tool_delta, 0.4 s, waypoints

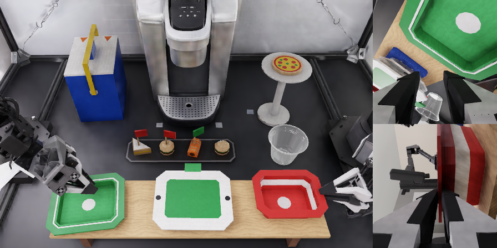R 262 538 311, -100 0 -3, 0 100 0, 3. L -181 507 318, 58 80 -12, -46 45 77, 24. Camera 668, -1 74 68, 100 1 0

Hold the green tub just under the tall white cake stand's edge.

R500500500500500500497 L536519477523480471501
